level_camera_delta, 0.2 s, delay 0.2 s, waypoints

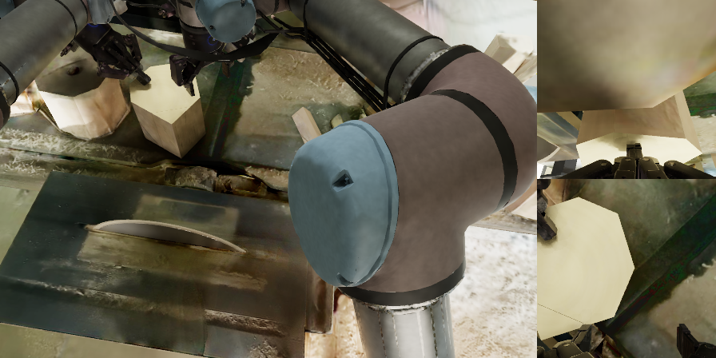R -99 614 587, 0 100 0, 80 0 60, 86. L -248 636 618, 70 64 -30, 39 0 92, 1. Camera 760, 4 87 50, 100 -5 0

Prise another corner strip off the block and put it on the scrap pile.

R431501433500516500501 L499502499500500500499
